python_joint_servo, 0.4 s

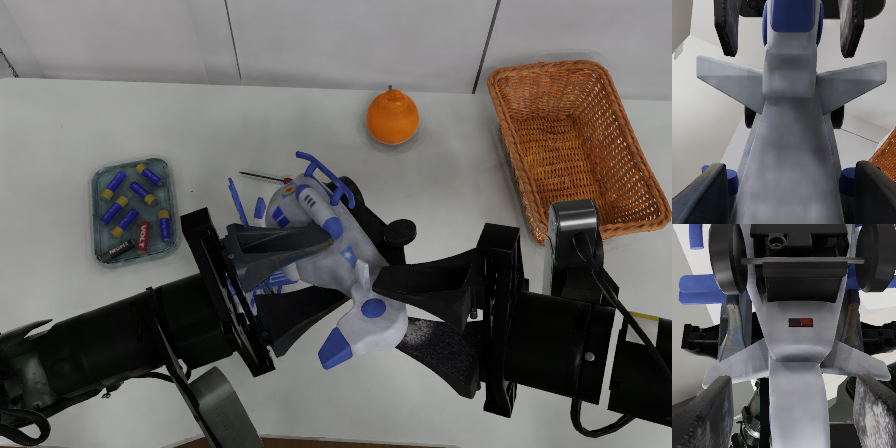R joints 34 54 -46 65 40 34, 163 -31 382, 28 91 -31, -34 -21 -92, 46. L joints -36 65 -23 42 -51 36, 199 23 355, 42 -90 6, -34 -22 -91, 53. Camera 16 0 761, 48 4 -88, 7 -100 0
right.servo_j([0.587, 0.947, -0.795, 1.132, 0.700, 0.587])
right.gripper.move(0.046)
left.servo_j([-0.633, 1.128, -0.398, 0.737, -0.893, 0.627])
left.gripper.move(0.053)

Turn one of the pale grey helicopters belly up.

right.servo_j([0.599, 0.945, -0.782, 1.135, 0.676, 0.584])
right.gripper.move(0.000)
left.servo_j([-0.626, 1.131, -0.399, 0.748, -0.896, 0.619])
left.gripper.move(0.013)
